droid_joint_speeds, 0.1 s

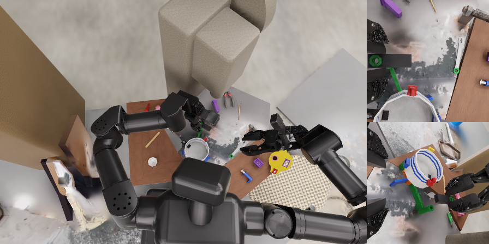R joints 77 -85 -71 -128 -69 35 50, 305 -202 213, -1 79 -61, 89 -28 -37, 48. L joints -75 30 -77 -116 0 53 -79, 399 -18 180, -5 -30 -95, -87 48 -11, 22. Camera 20 58 1302, 32 1 -95, 6 -100 1

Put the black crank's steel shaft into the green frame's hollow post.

[0.42, 0.04, 0.65, 0.20, 1.18, -1.77, -0.21, 0.33, 0.08, -0.11, -0.15, 0.40, 0.02, -0.17, -0.01, 1.00]
